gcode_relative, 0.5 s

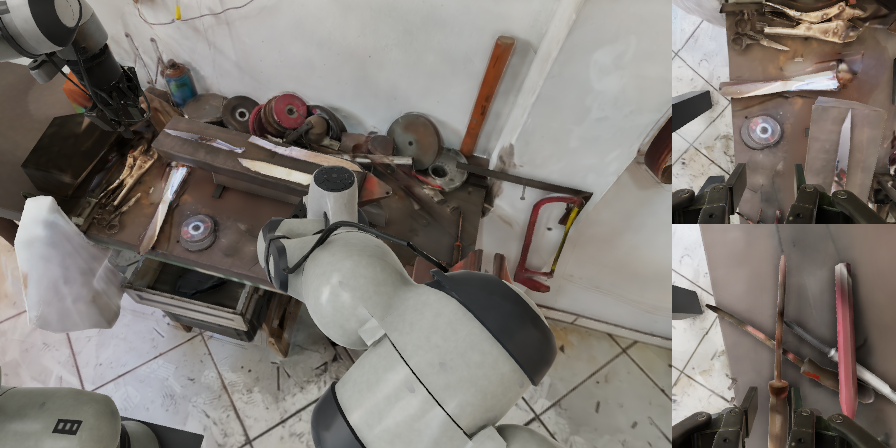R 454 63 28, 1 6 -100, 97 -25 0, 32. L 566 478 302, -1 -13 -99, 100 -5 0, 44. Camera 0 -55 957, 53 11 -84, 20 -98 0

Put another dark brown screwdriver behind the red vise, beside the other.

T1 G91 G1 X-0.3 Y0.4 Z-0.6 A0.0 B0.0 C0.0 S32.2
T2 G91 G1 X0.0 Y0.0 Z0.0 A0.0 B0.0 C0.0 S43.9
